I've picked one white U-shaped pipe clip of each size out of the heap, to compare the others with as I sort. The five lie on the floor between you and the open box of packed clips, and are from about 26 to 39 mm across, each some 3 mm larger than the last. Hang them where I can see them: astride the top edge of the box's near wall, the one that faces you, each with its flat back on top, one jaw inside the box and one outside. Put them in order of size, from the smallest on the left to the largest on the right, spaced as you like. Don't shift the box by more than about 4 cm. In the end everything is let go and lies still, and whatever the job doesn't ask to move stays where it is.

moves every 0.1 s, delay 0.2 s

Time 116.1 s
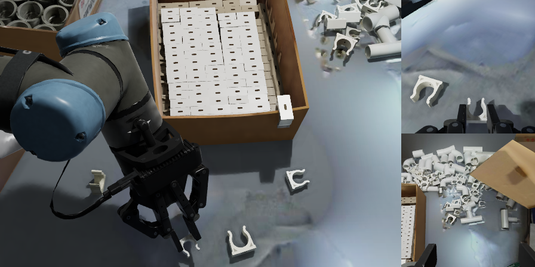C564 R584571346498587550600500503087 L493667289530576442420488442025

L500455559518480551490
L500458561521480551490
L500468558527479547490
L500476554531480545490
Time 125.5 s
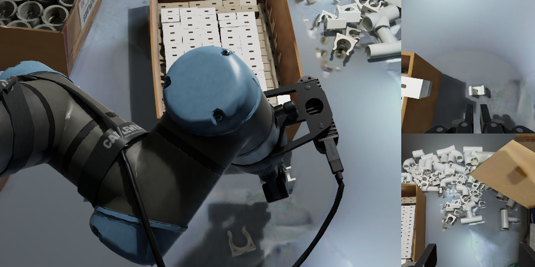C564 R584571346498587550600500503087 L525659313537592516525507403010

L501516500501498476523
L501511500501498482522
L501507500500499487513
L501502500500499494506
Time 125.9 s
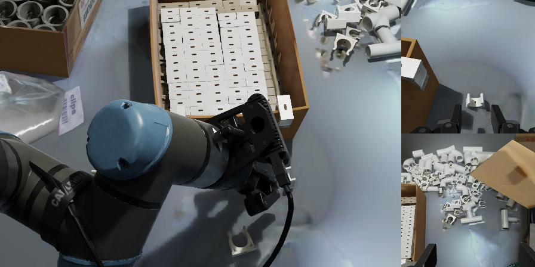C564 R584571346498587550600500503087 L525664313562576520529502404039

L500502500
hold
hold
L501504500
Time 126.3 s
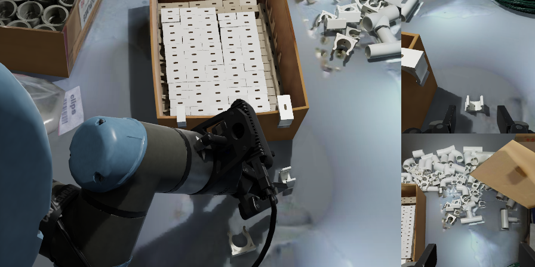C564 R584571346498587550600500503087 L525666313568571521530500404048

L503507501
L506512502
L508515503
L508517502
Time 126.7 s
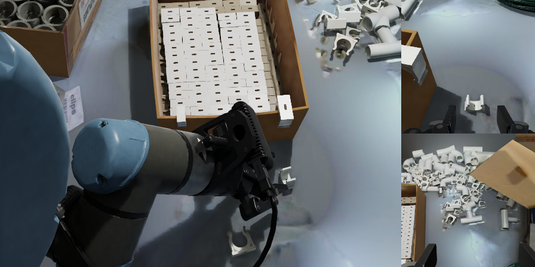C564 R584571346498587550600500503087 L526667313568571521530500405048

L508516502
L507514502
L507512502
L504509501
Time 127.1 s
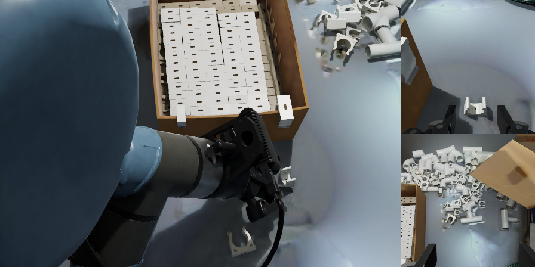C564 R584571346498587550600500503087 L529673314568571521530500405048

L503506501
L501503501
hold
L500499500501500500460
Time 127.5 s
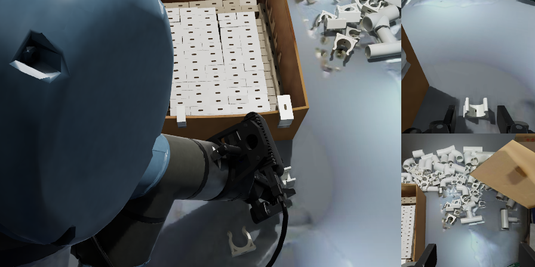C564 R584571346498587550600500503087 L530676314568571521530500405048

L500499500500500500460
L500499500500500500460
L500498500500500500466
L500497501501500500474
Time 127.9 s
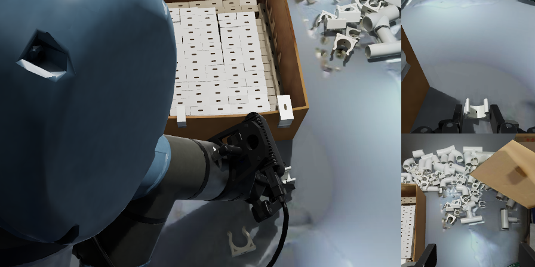C564 R584571346498587550600500503087 L530676314568571521530500405029

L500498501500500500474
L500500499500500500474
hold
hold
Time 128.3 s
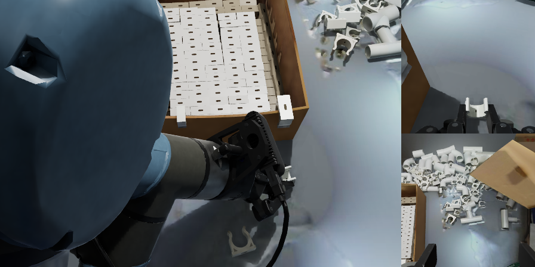C564 R584571346498587550600500503087 L530676314567571521530500405025

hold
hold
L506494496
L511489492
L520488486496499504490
